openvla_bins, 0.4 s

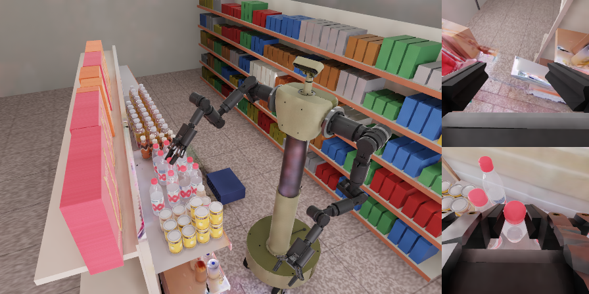R -261 67 1427, -53 85 2, -66 -43 62, 29. L 282 615 1301, -58 81 1, -63 -47 62, 78. Base. Camera 1096, 0 -83 -56

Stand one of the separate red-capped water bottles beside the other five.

127 140 132 128 128 128 40 128 128 128 128 128 128 255 128 128 128
